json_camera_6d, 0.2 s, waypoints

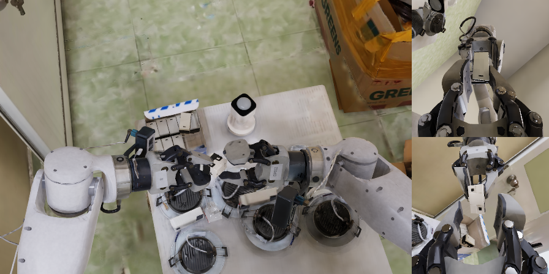R 35 51 930, -99 -2 -16, 11 -83 -55, 44. L 3 52 926, 93 -10 34, 12 -82 -56, 23. Camera 1128, 0 -37 -93
{"right": {"position": [0.035, 0.051, 0.930], "rotation": [0.117, 0.563, -0.818, 0.108, -0.826, -0.553], "gripper": 0.044}, "left": {"position": [0.003, 0.052, 0.926], "rotation": [-0.339, -0.558, 0.757, 0.115, -0.824, -0.555], "gripper": 0.023}}

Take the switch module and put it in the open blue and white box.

{"right": {"position": [0.080, 0.055, 0.954], "rotation": [-0.090, 0.507, -0.857, -0.076, -0.862, -0.501], "gripper": 0.050}, "left": {"position": [-0.018, 0.053, 0.946], "rotation": [-0.484, -0.685, 0.545, 0.357, -0.723, -0.592], "gripper": 0.009}}
